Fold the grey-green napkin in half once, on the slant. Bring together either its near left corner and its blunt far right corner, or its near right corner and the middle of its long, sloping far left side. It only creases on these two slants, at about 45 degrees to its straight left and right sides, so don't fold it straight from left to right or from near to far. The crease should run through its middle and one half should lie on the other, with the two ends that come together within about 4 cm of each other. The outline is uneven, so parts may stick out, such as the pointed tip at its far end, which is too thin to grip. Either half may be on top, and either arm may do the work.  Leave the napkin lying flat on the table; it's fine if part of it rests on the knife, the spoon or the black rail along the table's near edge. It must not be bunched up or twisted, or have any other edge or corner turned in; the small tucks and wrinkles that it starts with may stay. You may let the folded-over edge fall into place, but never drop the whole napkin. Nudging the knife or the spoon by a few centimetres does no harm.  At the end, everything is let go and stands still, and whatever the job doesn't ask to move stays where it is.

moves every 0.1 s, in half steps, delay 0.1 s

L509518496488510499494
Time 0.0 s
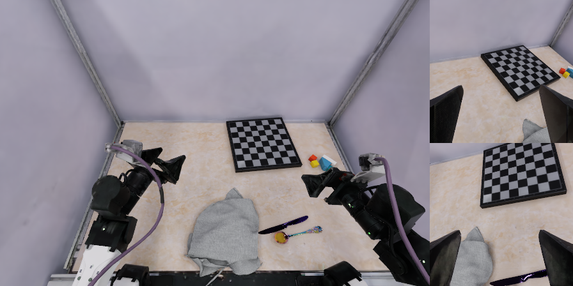C552 R579634325483526595594534508088 L470624340546488588584475452088

L520536492477520501494
L531558489467528500490
L539566485463532499494
L546570480461536499490
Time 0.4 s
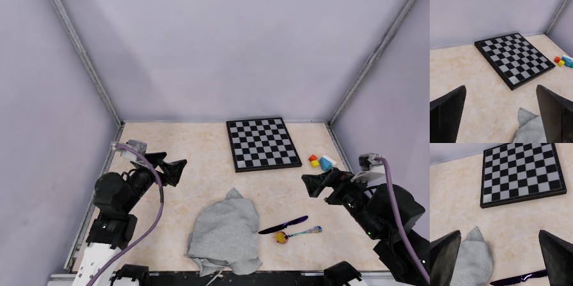C552 R579634325483526595594534508088 L473633339554500584580470449078

L549568477464536498494
L538546480474528498500
L538544478478526497494
L540550477476528496494
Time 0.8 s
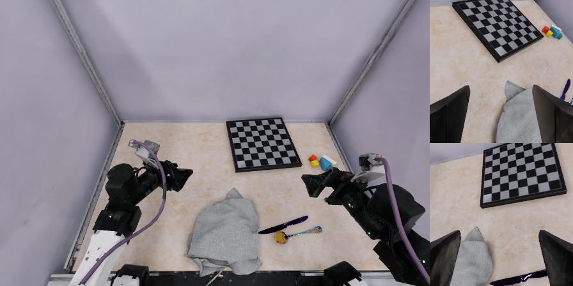C552 R579634325483526595594534508088 L478644338564515575574460446071

L538548480478526497500
L542568477474528498494
L543574475472528497494
L540564477476526498500
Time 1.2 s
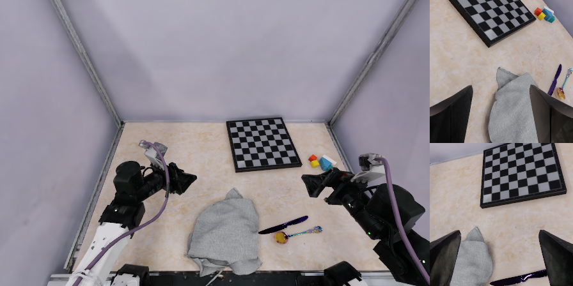C552 R579634325483526595594534508088 L482654337571523566568452444062

L540568477476528498494
L539568476476530498494
L536560478480528497500
L536566478478530497494
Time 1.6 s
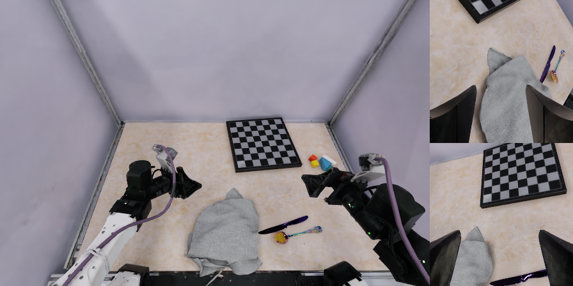C552 R579634325483526595594534508088 L487666335578533554562443446056

L536568478480532497495
L531552481484530496500
L531558481482532496500
L531550483485534494500
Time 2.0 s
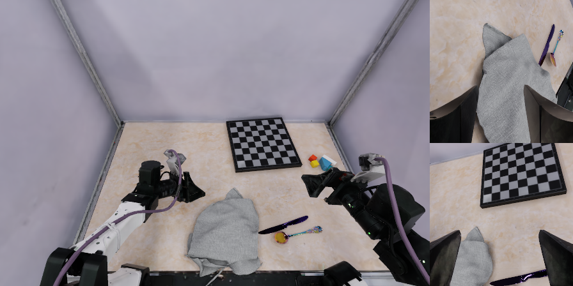C552 R579634325483526595594534508088 L490678333582541540557434450052

L528538486489530495500
L525528491489530493500
L523510499494528492500
L522506503496528491500
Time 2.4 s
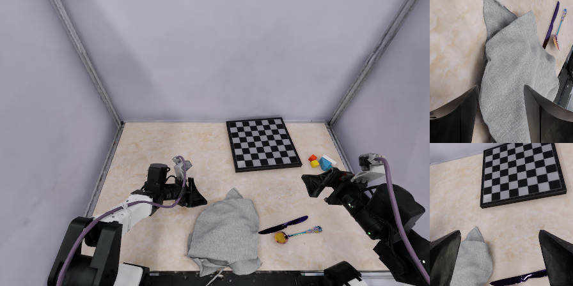C552 R579634325483526595594534508088 L492689330585545526552428454052

L519506498494526492500
L516504494494524492500
L515498495494524492500
L515494497496522491500
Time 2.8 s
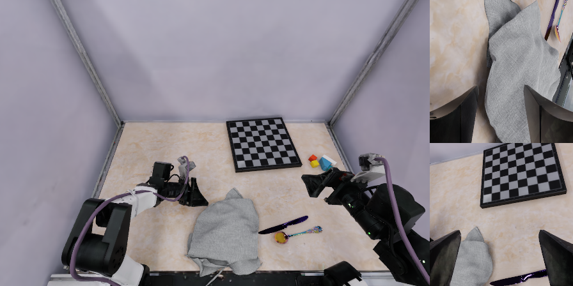C552 R579634325483526595594534508088 L493694330587546516548425455052

L513494497494520490500
L512494495494520490500
L511494496492520490500
L511490498494516490500
